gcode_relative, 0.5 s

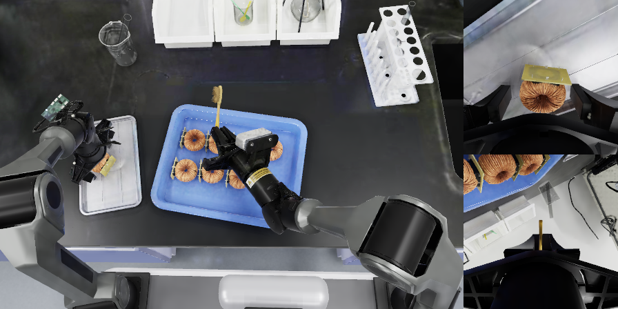R 327 82 145, 80 57 -16, -43 75 51, 4. L 315 400 19, 6 19 -98, -95 30 0, 78. Camera 2 4 856, 36 7 -93, 2 -100 -7

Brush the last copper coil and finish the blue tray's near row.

T1 G91 G1 X0.0 Y0.0 Z0.0 A0.0 B0.0 C0.0 S0.0
T2 G91 G1 X1.3 Y-0.8 Z3.5 A0.1 B-1.2 C-0.3 S66.6
